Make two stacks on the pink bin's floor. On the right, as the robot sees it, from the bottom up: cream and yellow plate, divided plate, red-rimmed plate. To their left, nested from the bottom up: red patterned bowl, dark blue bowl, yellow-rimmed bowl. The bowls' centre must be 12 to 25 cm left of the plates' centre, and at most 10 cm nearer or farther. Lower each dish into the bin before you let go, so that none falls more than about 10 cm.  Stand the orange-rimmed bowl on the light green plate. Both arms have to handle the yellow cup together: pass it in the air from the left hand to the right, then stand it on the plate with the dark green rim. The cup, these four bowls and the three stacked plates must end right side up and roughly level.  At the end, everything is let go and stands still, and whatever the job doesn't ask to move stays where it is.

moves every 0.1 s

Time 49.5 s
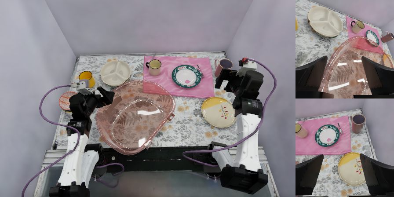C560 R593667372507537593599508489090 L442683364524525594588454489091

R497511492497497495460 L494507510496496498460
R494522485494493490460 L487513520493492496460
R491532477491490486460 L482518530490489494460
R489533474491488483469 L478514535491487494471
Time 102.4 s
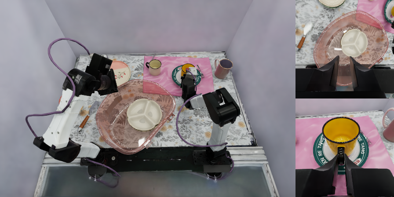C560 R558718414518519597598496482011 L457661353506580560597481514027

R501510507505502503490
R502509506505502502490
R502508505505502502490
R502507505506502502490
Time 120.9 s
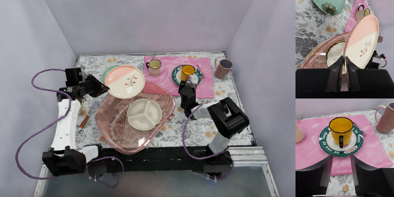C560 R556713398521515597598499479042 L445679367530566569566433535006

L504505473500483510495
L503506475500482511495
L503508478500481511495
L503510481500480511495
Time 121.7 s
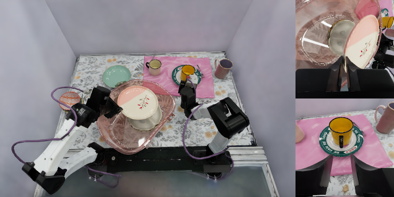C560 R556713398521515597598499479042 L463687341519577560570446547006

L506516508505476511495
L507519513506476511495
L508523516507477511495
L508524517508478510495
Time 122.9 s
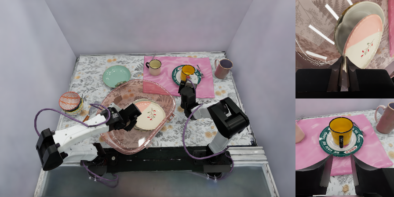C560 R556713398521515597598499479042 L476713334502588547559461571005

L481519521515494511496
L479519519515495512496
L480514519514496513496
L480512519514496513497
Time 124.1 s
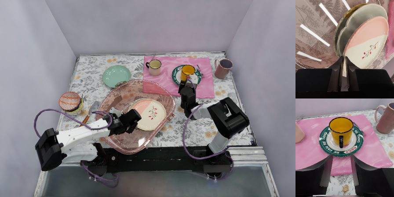C560 R556713398521515597598499479042 L477721335505585552553454571005

L474512512508498518496
L473512512508498519496
L473512512508498519496
L474511512508498518496
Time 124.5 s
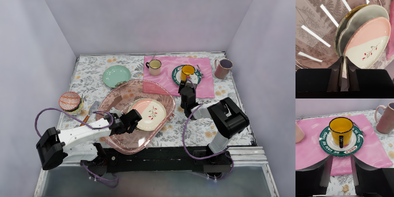C560 R556713398521515597598499479042 L477722336502586552554455572006

L475508511509499516496
L476503510508499514495
L477501508508498513495
L479499508507498512495
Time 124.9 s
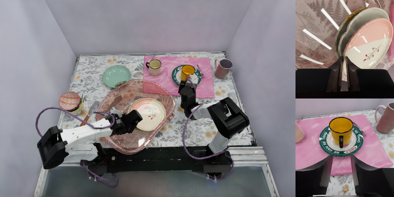C560 R556713398521515597598499479042 L476724337500584554556455570006

L480500507506498511495
L482500505505498510495
L484500504504498508495
L487500502502498506495
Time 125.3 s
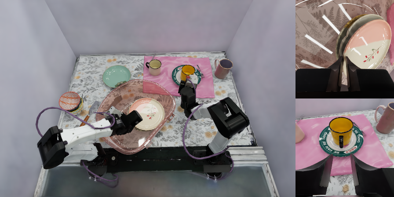C560 R556713398521515597598499479042 L473723338495581558558455568006

L491501501501498504495
L493501500500498503495
L495501499
L497502498
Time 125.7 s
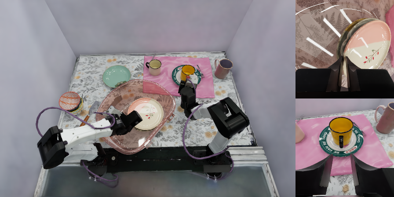C560 R556713398521515597598499479042 L471723339491580559559456568006

L499502498
L500502498
L501501498
L501501498
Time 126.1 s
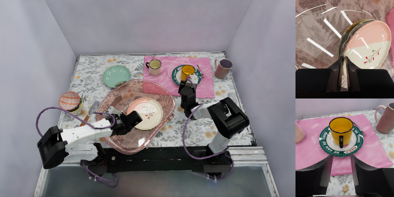C560 R556713398521515597598499479042 L471723339490580559559457568006

L502501498
L502501498
L502501498
L502501498
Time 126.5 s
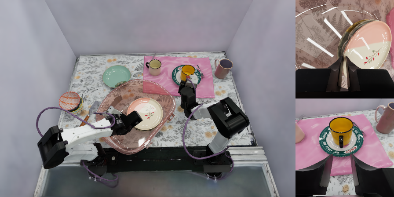C560 R556713398521515597598499479042 L471723339490580559559457569006

L502500498
L502500498
L501500498499501499519
L502499498499501499519
L502496499500501498517
L509489503502501494500
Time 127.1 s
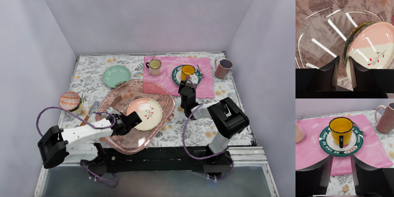C560 R556713398521515597598499479042 L468725337486581556560462570025

L502470498501503495500
L494452493501505497500
L484438500499510500500
L479432510500514502500
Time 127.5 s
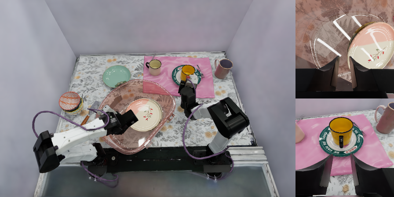C560 R556713398521515597598499479042 L461715334484583553565469569025

L477442521499515503500
L480452524500517503500
L486459526501519502500
L489458530503520500500
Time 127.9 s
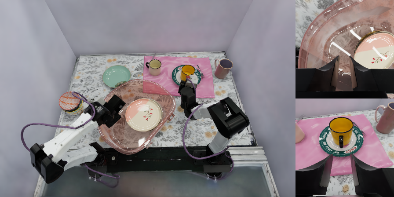C560 R556713398521515597598499479042 L449706336479587545574484566025

L490456534505520499500
L489455537507520500500
L487457539507520501500
L485459540508520502500
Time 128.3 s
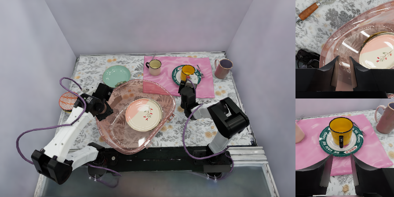C560 R556713398521515597598499479042 L440698340480590539582493557025

L481462543509520502500
L478466544510520503500
L474471546511521503500
L472475548511521504500
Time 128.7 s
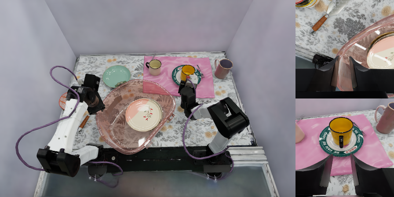C560 R556713398521515597598499479042 L430695344481592534589502546025

L470478550513521505500
L469479554515520506500
L467479557517520506500
L465478560518519507500
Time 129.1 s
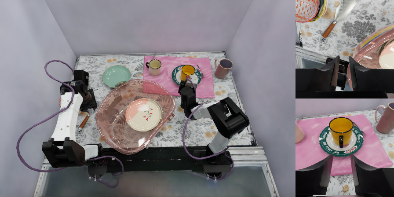C560 R556713398521515597598499479042 L419697347482594528594508532025

L462477562519519508500
L460477563519519509500
L470475557521515508500
L472478556521514508500
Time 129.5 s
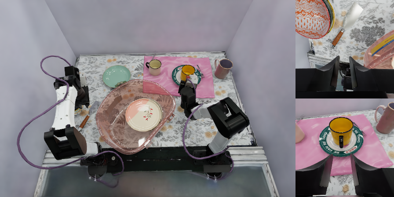C560 R556713398521515597598499479042 L410698352483595526597512519025

L474480554521513509500
L472482554521512509500
L476481551521509508500
L480482549522507507500
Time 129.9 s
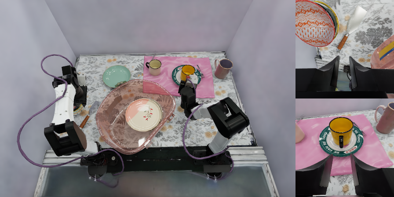C560 R556713398521515597598499479042 L405700355483595527598515509025

L484483547522506506500
L485486545521505506500
L486490543520504506500
L487492540519504505500
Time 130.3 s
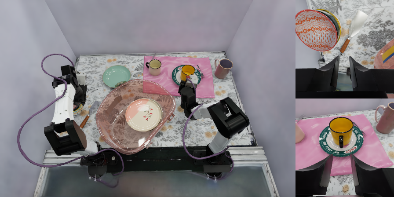C560 R556713398521515597598499479042 L403701357482594530598517504025

L487493539518503505500
L487492539518503505500
L487491539519503505500
L489489538519502504500
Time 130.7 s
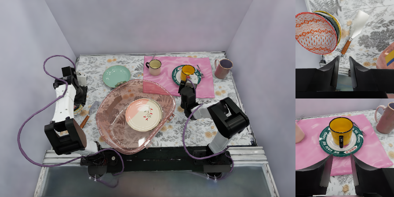C560 R556713398521515597598499479042 L402704358482594529598518501025

L489486537519501504500
L490483537519501504500
L491483537519501504500
L491483536519500503500
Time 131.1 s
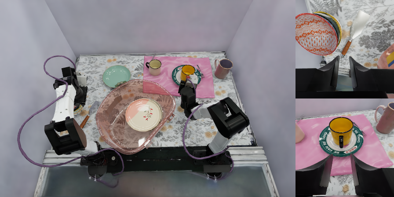C560 R556713398521515597598499479042 L401704358482594530598519501025

L491483536519500503500
L491484535518500503500
L492485531516500503500
L493486527514500503500
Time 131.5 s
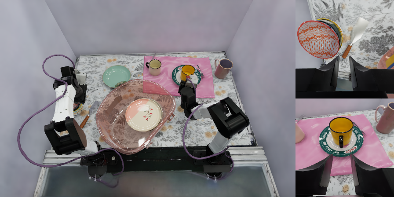C560 R556713398521515597598499479042 L401704362482592536598519502025

L494487523512500503500
L495488519510500503500
L496490514508500503500
L497491510506500502500
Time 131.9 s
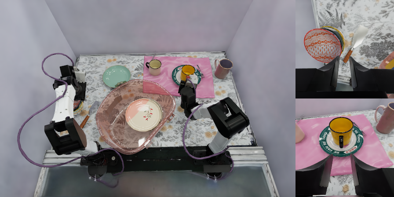C560 R556713398521515597598499479042 L400702366480588542598520503025

L498493505504500501500
L499495502
L500497500
hold
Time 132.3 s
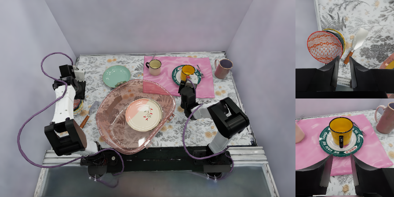C560 R556713398521515597598499479042 L399701367480587545598521504025

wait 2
L496507501501500504500
L492513502503501507500
L490518502503501509500
L492520498501501507500
L492519499499501506500
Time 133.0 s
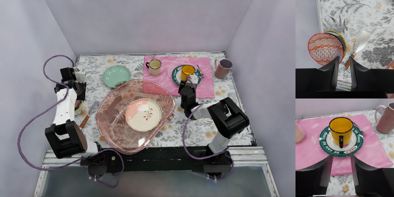C560 R556713398521515597598499479042 L398703369477584549597525503025

L492518500499500504500
L493519498498500503500
L493520496497499503500
L494521496497500502500
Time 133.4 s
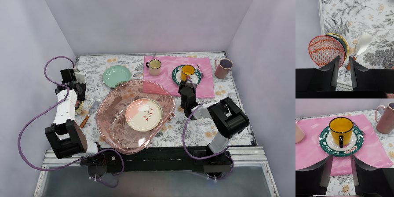C560 R556713398521515597598499479042 L397705370476582551596526503025

L495522496496500502500
L495522495496500502500
L496520495496499501500
L497519495496499501500
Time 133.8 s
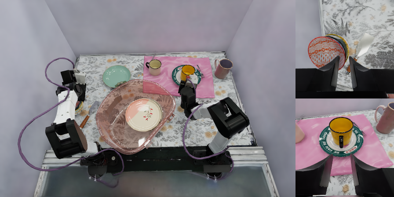C560 R556713398521515597598499479042 L396707370475582552596527503025

L498517494495499501500
L498517494495500501500
L499518493495500500500
L499518493495500500500
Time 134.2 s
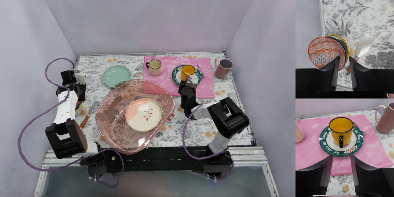C560 R556713398521515597598499479042 L396708370475582552596527503025

L499516493495499500500
L499510496496499501500
L498505499
L499502499
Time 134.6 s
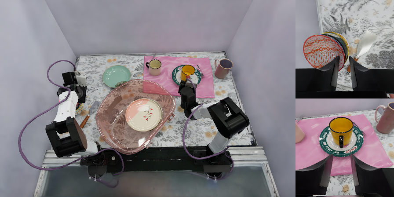C560 R556713398521515597598499479042 L395711368474584548596528503025

hold
hold
hold
hold
hold
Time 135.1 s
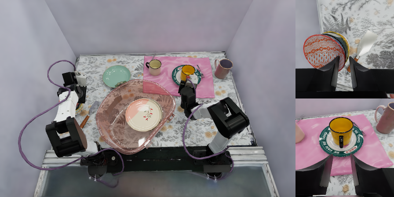C560 R556713398521515597598499479042 L395711368474584548596528503025

L501499500500500499476
L500499500500500499476
L500499500500500499485
hold
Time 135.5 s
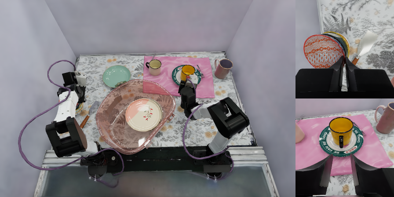C560 R556713398521515597598499479042 L395711368473584548596529503003

L502499500
L501499500
L501484500500500500498
L501470500
L501455500500500501498
L499445502
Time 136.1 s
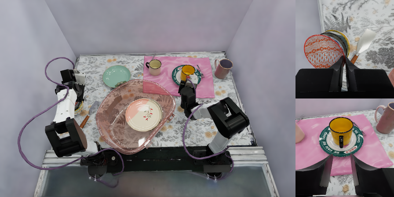C560 R556713398521515597598499479042 L395705368474585547596528503003

L498458503502500503498
L499474501
L499489499
L499492499
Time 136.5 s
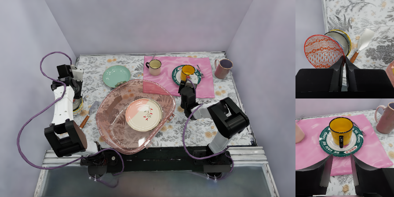C560 R556713398521515597598499479042 L395699367475585546596527502003

L498490503502500502498
L497489505503500503498
L497489506504500503498
L497490506503500503498
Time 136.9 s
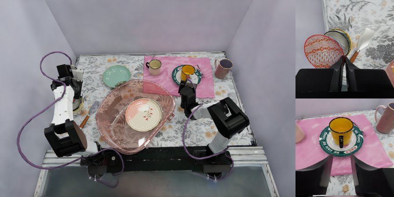C560 R556713398521515597598499479042 L395698367474585546596528502003

L498492505503500502498
L498493504
L498496503
L499498502
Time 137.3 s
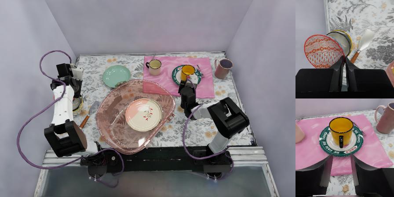C560 R556713398521515597598499479042 L395697368473584547596529503003

L499498502
L499498502
L499499501
hold
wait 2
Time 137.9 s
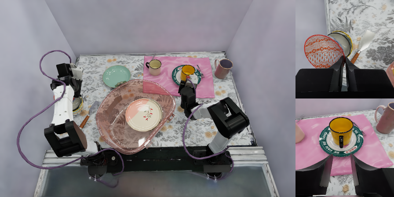C560 R556713398521515597598499479042 L395696369473583548596529503003

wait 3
L512495494500502500498
L524490489499503499498
L536486485499505499498
L542485480498505498498
